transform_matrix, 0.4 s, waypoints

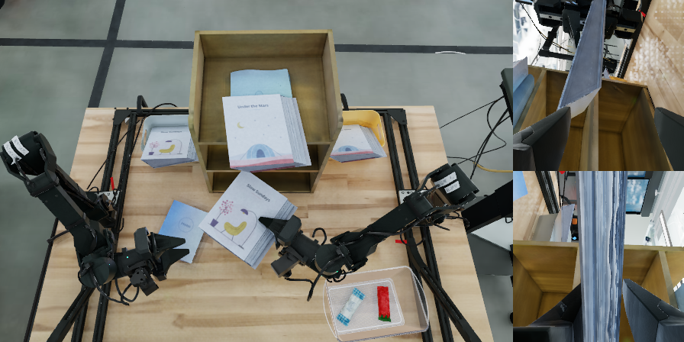R -69 -2 212, 58 82 -6, 2 6 100, 22. L -123 194 191, 29 -95 -6, -20 1 -98, 56. Camera -304 10 1029, 41 1 -91, 0 -100 -1
right matrix: -0.817 0.021 0.577 -0.069 0.577 0.055 0.815 -0.002 -0.015 0.998 -0.057 0.212; gripper: 0.022
left matrix: -0.936 -0.199 0.290 -0.123 -0.297 0.006 -0.955 0.194 0.188 -0.980 -0.065 0.191; gripper: 0.056

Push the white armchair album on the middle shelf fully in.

right matrix: -0.817 0.020 0.576 -0.069 0.576 0.057 0.815 -0.002 -0.016 0.998 -0.058 0.211; gripper: 0.000
left matrix: -0.929 -0.065 0.364 -0.138 -0.362 -0.042 -0.931 0.164 0.076 -0.997 0.016 0.210; gripper: 0.055
